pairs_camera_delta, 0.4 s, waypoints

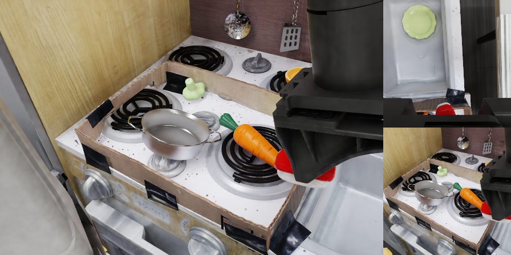R 110 32 323, 26 85 46, -60 51 -61, 27. Camera 340, -7 -75 -65

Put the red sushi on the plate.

position x=+60 y=+21 z=-22 rotation rx=+0.8 ry=+0.1 rz=-1.3 grip=-27
